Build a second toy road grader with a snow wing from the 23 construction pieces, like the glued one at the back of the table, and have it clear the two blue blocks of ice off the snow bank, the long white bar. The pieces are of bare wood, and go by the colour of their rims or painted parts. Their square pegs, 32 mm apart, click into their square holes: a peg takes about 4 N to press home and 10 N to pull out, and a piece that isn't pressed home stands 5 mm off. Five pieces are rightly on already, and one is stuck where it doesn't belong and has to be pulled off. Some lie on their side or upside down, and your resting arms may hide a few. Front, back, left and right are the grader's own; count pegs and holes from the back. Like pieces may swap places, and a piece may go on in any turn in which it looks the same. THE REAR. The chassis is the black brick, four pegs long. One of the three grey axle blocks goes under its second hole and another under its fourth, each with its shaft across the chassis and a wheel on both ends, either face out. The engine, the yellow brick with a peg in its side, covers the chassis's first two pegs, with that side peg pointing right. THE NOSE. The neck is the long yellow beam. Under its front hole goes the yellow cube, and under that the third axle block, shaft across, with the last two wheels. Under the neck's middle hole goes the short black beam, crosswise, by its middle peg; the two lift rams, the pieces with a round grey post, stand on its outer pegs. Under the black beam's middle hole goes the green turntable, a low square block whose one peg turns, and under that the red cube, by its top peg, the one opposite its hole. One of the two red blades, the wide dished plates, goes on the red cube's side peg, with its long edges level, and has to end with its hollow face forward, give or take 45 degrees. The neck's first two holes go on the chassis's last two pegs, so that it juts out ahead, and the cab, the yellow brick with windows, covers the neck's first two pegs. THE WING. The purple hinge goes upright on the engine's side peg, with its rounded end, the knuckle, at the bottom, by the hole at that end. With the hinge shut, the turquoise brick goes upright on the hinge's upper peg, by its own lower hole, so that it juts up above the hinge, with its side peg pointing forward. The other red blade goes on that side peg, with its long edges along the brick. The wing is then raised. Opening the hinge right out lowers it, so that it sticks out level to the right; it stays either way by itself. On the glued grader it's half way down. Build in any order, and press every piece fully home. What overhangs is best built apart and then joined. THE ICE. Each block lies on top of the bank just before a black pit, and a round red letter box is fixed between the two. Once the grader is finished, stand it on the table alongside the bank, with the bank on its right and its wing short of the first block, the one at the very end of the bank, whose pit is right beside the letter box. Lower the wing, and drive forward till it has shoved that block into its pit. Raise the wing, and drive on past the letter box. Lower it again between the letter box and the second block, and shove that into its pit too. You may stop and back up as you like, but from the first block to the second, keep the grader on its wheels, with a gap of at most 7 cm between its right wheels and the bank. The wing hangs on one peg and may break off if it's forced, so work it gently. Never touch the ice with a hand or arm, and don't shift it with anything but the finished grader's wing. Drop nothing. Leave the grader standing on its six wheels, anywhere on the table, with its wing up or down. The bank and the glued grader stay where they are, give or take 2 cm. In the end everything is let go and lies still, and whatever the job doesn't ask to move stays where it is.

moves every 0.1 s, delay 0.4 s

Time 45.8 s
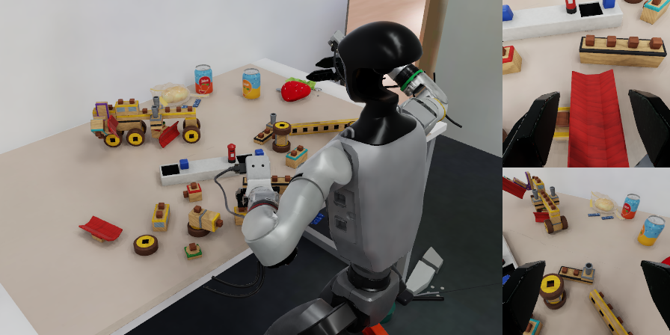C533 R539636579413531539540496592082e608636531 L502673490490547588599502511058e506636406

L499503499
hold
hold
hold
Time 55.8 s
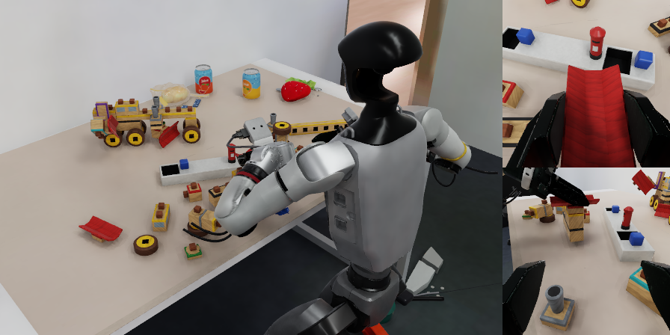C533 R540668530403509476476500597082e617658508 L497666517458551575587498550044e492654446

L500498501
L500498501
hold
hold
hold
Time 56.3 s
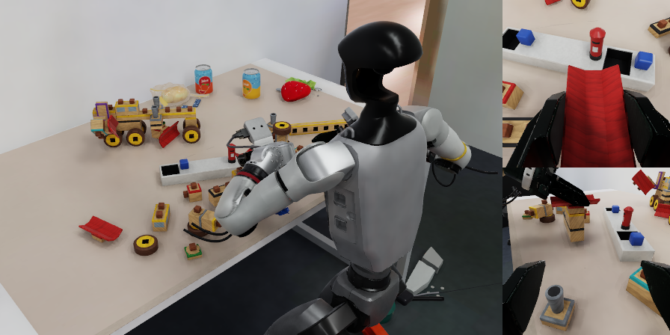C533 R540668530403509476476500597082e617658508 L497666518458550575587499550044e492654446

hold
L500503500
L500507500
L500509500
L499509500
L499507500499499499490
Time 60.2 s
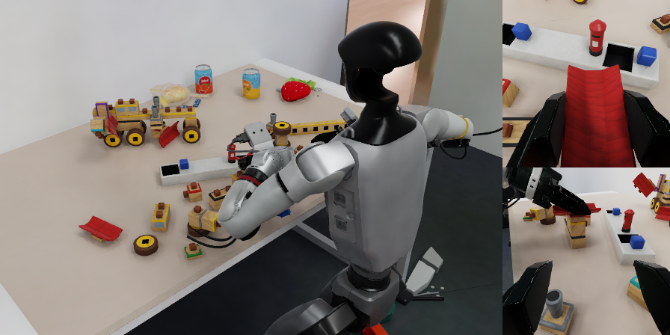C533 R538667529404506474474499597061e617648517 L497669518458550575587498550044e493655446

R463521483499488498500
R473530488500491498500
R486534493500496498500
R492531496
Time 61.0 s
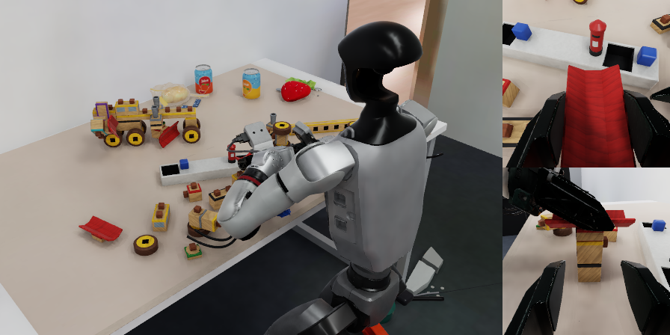C533 R511675519412501452452501588048e591662522 L497669518458550575587498550044e493655446

R498499496
R498498496
R498498496
R498498496
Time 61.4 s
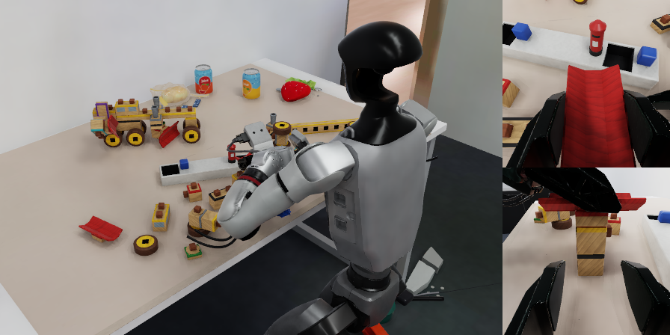C533 R509679518413502452452501587048e588664521 L497669518458550575587498550044e493655446

R498498496
R499499497
R499499498
hold
hold
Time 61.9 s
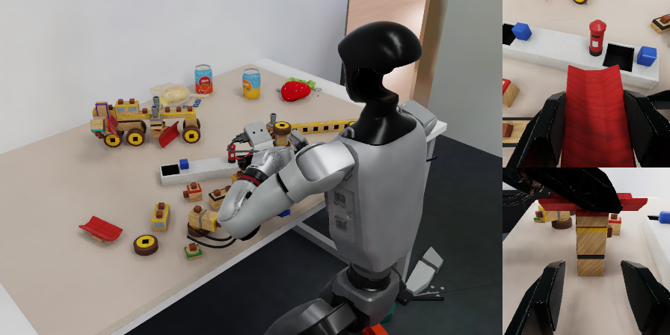C533 R509679518413502451451500587048e588664521 L497669518458550575587498550044e493655446

hold
hold
R491500495
R481501490500500499500
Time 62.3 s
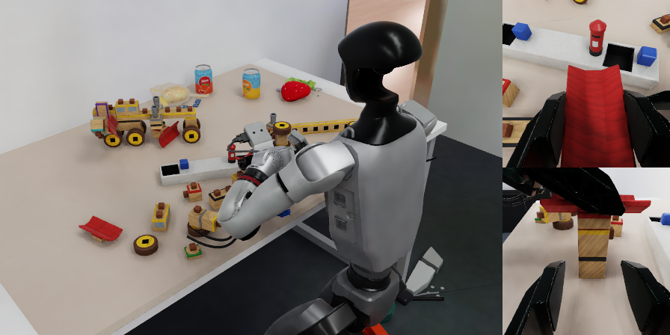C533 R508679517413501451451500587048e587664521 L497669518458550575587498550044e493655446

R478502489
R480505491499500497500
R486505493
R489505495
R495504498
R497503500
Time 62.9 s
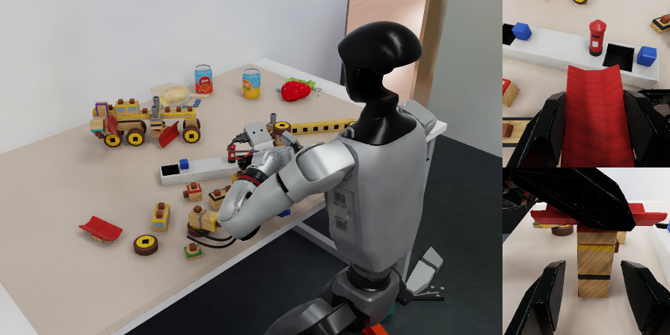C533 R502678513414501450450499586048e583664520 L497669518458550575587498550044e493655446

R500502501
hold
hold
hold
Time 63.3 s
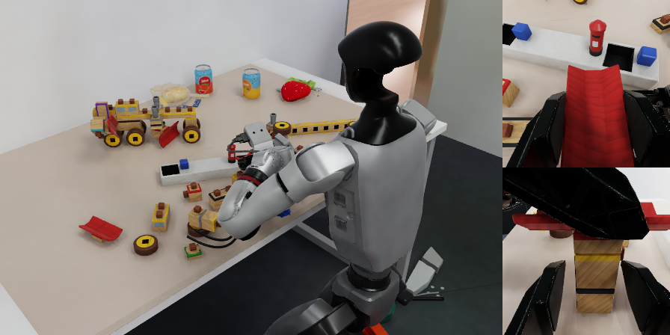C533 R499679512414501449449500586048e580665519 L497669518458550575587498550044e493655446

R500501500500500500470
R500500500500500500470
R500500500500500500483
R500500500500500500487
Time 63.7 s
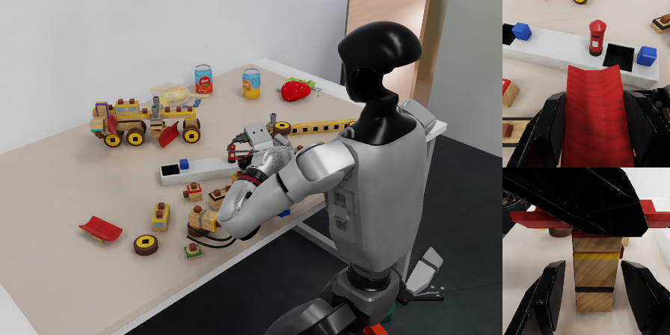C533 R499679512414502450450501586048e580665519 L497669518458550575587498550044e493655446

R500500500500500500487
R500500500500500500487
hold
hold
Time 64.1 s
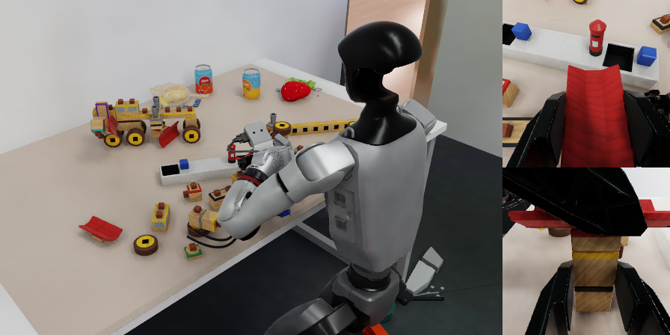C533 R499679512413502450450501587031e580665519 L497669518458550575587498550044e493655446

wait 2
R501505500500500498490 L499497501502500500490
R502509500500500496490 L499494502503500501490
R503512500500500495490 L498491503504499501490
R505516500500500493490 L497489503504499501490
R506519500500500492490 L497487504505499502490
R506521500500500491490 L497485505506499502490
R506522500499500491490 L497483505506499502490
R507523500499501491490 L497482505506499502490
R507522499499500491490 L497481505506499501490
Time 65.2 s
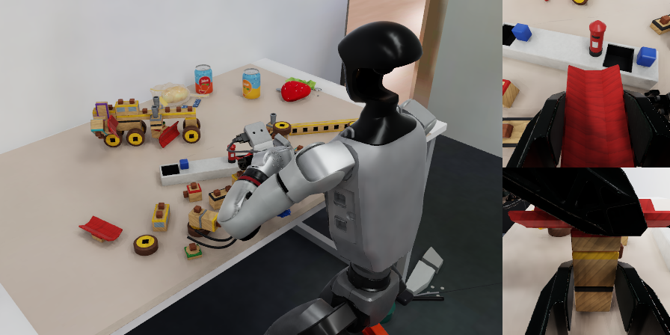C533 R499679512413502450450500587031e580665520 L497669518458550576587498550044e493655445

R507522499499500491490 L497480505506499501490
R507521499499500492490 L498480505506499501490
R507519498499499493490 L499489502
R507517498499499493490 L502496499
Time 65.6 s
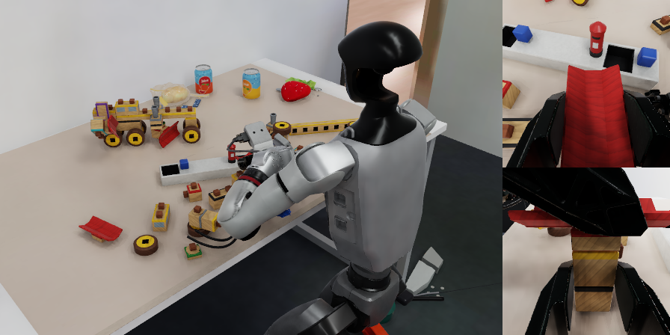C533 R498679512413502450450500587031e580664520 L497669518457550576587499550044e493655446

R506517498499500493490 L502496499499501499490
R506517498499500493490 L501497499
R507518499499500492490
R507518499499500493490
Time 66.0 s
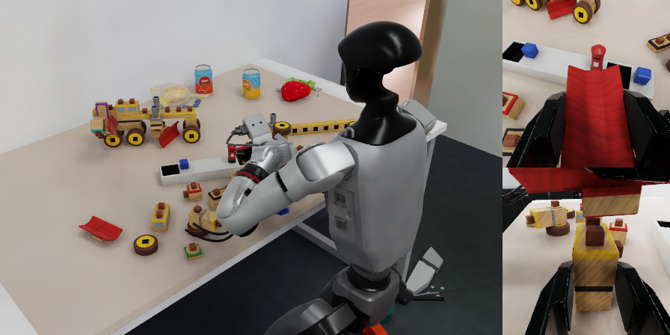C533 R498679512413502451451500587031e579664520 L496663520455544578586497551044e492654447

R507518499499500493490
R507518499499500493490
R507517498499500493490
R507518499499500493490
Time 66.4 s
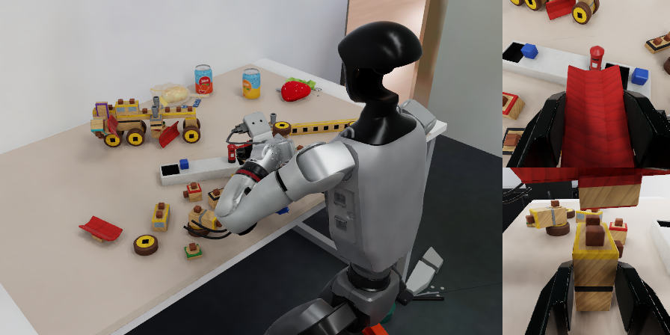C533 R498679512413503451451500587031e580664520 L496662520456545578586497551044e492654447

R507518499499500493490
R507518499499499493490
R506516498499499493490
R506516498499499493490
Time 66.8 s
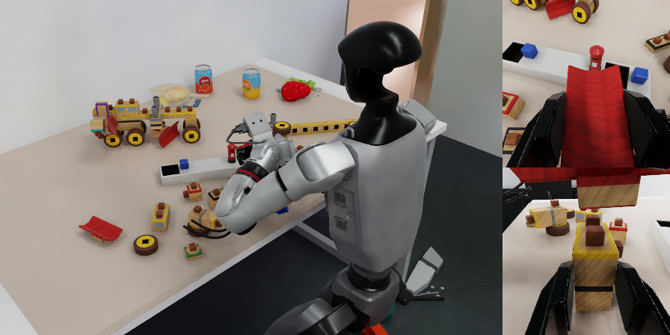C533 R498679513413503451451500587031e580664520 L496662519456545578586497551044e491653447

R506516498499499493490
R506517498499499493490
R506516498499499493490
R506516498499499493490
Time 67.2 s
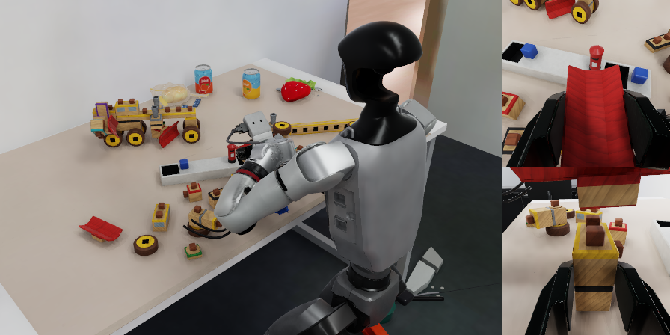C533 R498679512413502451451500587031e580665520 L496662519456545578586497550044e491653447

R506516498499499493490
R506516498499499493490
R506516498499499493490
R506516498499499493490
R506516498499499493516
R506516498499499494516
R504509499499500497512
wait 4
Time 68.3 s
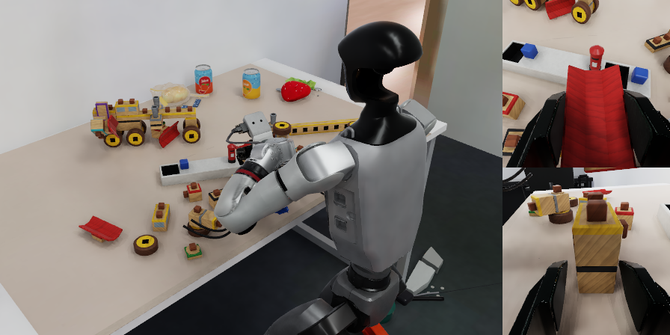C533 R500684512414508450450503586045e580665520 L496662519456545578586497550044e491653447

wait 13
R505495503 L492492503504500500490
R510488506500500500500 L484484506508499501490
R514481508 L477482509510499501490
R513473510499500503500 L474483510512498501490
R512462512499505504500 L477487508510498500490
R512457514499509503500 L481489506508498500490
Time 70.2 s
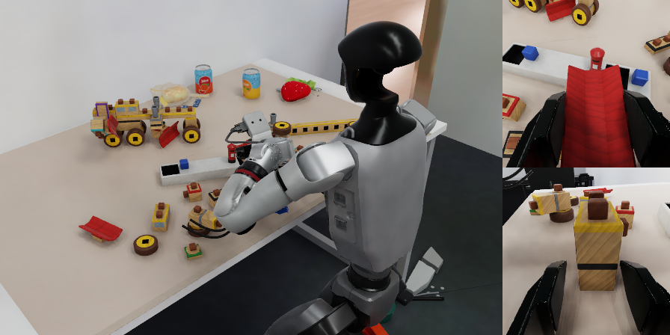C533 R502684512414510449449504586046e582664520 L495661520456544579587496550044e491653447

R515461519500518499500 L488493503505498501490
R517466523500525496500 L493497501502498501490
R519474526501530493500 L496499500
R519477527501532493500 L497500500
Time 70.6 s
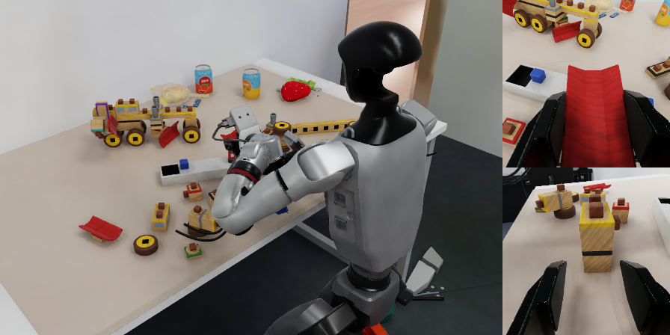C533 R509680516414514452452507587046e591661523 L488656523456534583586491550044e490651444

R520480528502533493500 L498500500
R521483529502533493500 L498499500
R522485530502533492500
R523487531502533491500
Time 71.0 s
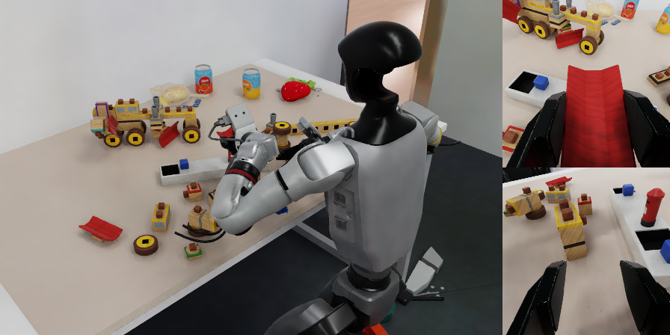C533 R517675525406526480482510598046e604655524 L486655523455532583586490550044e490651444

R523491529502531492500
R522495527502529492500
R517502523502524494500
R512507518501519496500
